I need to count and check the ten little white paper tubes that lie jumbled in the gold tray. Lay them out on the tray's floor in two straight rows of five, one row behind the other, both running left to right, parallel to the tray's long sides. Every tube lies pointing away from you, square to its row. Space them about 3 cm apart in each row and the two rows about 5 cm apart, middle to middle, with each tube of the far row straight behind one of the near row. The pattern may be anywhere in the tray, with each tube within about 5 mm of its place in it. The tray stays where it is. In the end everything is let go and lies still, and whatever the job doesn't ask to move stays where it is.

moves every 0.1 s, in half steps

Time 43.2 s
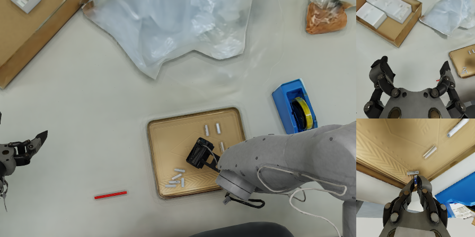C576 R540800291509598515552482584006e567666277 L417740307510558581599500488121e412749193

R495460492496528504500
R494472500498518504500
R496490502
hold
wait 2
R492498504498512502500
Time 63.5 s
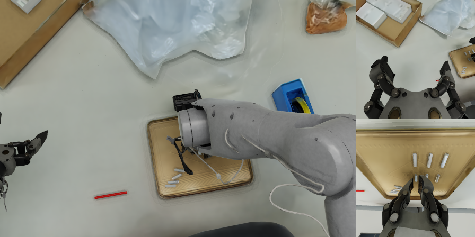C576 R515799305500600499598500520013e560676280 L417740307510558581599500488121e412749193

R492474494500472500500
R489480487500466498500
R489482483502464498500
R487486481500462500500
R487490481500462500500e496494496
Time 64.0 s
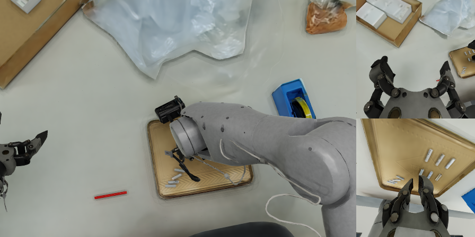C576 R512795302500600500586500550013e557672277 L417740307510558581599500488121e412749193

R487494485500462498500e498498498
R483496479498462500500
R483500481500464500500
R485498481500462500500
R485498481500462500500
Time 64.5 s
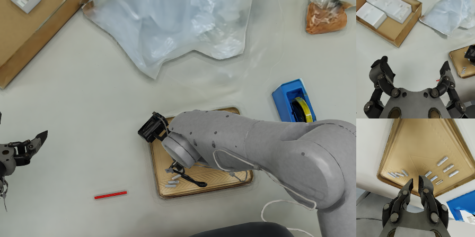C576 R508795298500600500566500575013e555671276 L417740307510558581599500488121e412749193

R487498483500462498500e500506502
R487500481500462498500e504508504
R481502479498464500500
R485500479498464500500
R487496483498466500500
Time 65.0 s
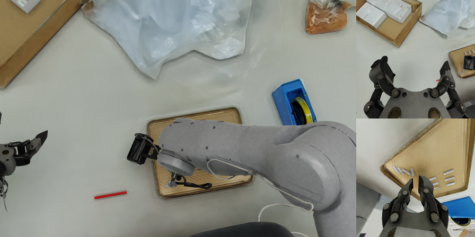C576 R504795293500600500533500594013e553672276 L417740307510558581599500488121e412749193

R493496492500478500500e510506507
R494496494502478500500e513508509
R493498488498472500500
R497502490498482500500
R498508498
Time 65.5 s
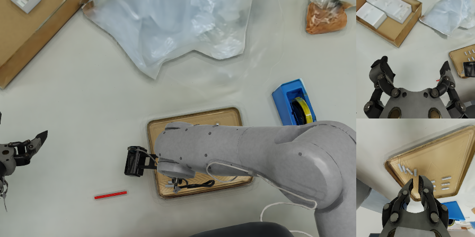C576 R503794291500600500514500599013e554672276 L417740307510558581599500488121e412749193

R500512500e513520513
R502512500e515522515
R500506496
hold
hold
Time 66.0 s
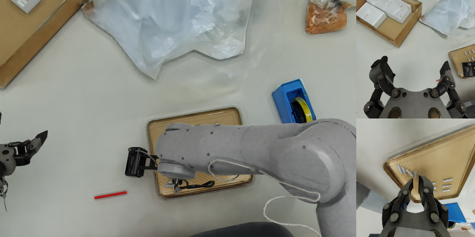C576 R503796291500600501514499599013e555675278 L417740307510558581599500488121e412749193

hold
R502516500
R502536500
R502528500
R500516498
R498514502e509522511
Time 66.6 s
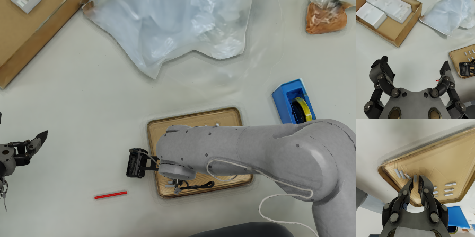C576 R503801292500600501514499599013e554679279 L417740307510558581599500488121e412749193

R500514500e511524511
R500508496
R500502500500502500493
R500500500500502500493
hold
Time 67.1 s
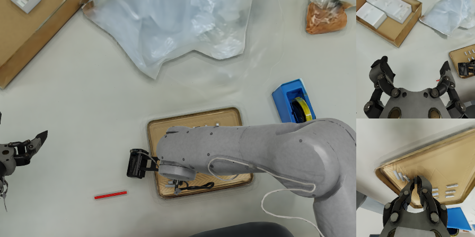C576 R503803292500600501515499599006e556681280 L417740307510558581599500488121e412749193

hold
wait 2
R500492500500500498506
R500482500
R498466502500514500500
R498458502500528502500e526482504
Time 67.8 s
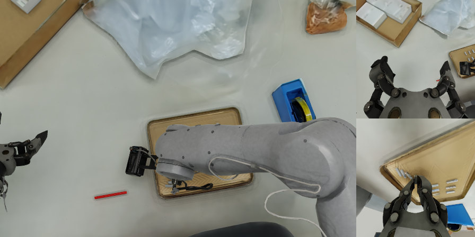C576 R503799291501600500523500597006e557679280 L417740307510558581599500488121e412749193

R498472504502516502500e520490503
R498490500
hold
hold
hold
R502498508500514500500
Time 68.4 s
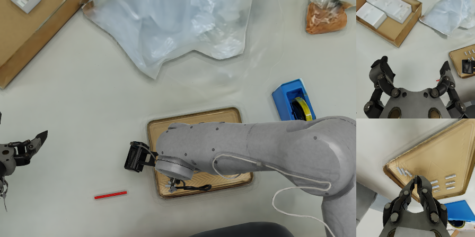C576 R503796292500600501529499596006e559679280 L417740307510558581599500488121e412749193

R503498514500528500500
R503498524500536500500
R504498530498538500500
R502498534500538500500
R502500534500540500500
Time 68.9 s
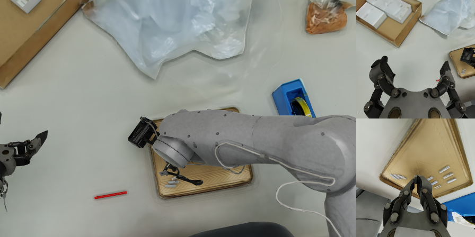C576 R504795298501600501556499583006e561680282 L417740307510558581599500488121e412749193

R502500530500540502500
R504502532500540502500
R504502532500538502500
R502502532500538502500
R502502532500540500500
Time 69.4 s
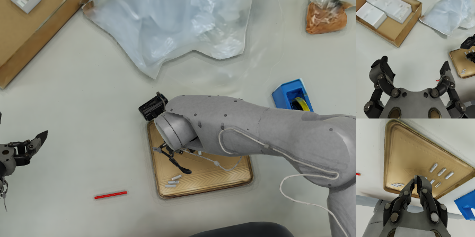C576 R505795307501600500584499555006e564685283 L417740307510558581599500488121e412749193

R502504534500540500500e496512502
R502512534500538502500
R504516532502534500500
R503514518500522500500
R499514512500520500500
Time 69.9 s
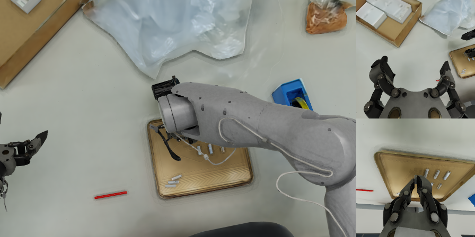C576 R506798313501600500596499528006e563689284 L417740307510558581599500488121e412749193

R499516512500524500500e486506497
R500514508500520502500e482500495
R503512510502508498500
R502510506
R500512500
